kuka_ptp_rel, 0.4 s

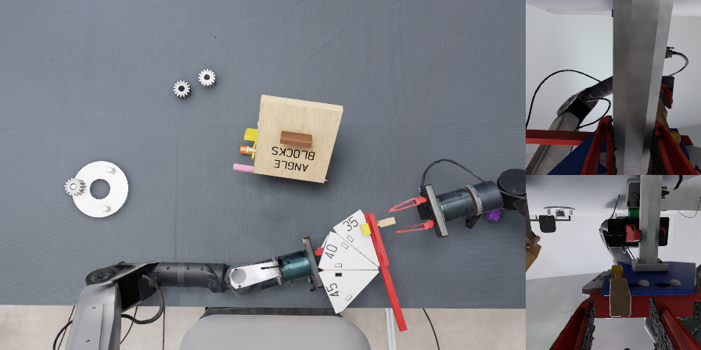R joints 5 112 -82 72 -67 60, 278 -270 149, -25 95 -18, -97 -25 1, 35. L joints 22 161 -67 141 16 105, 208 -165 103, 24 -97 0, 97 24 0, 24. Camera 279 0 995, 11 1 -99, -2 -100 -1

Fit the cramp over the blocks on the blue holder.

R: PTP_REL {A1 0.22, A2 -0.22, A3 -0.75, A4 0.17, A5 -0.99, A6 -0.09}
R: GRIP(35.6)
L: GRIP(0.1)
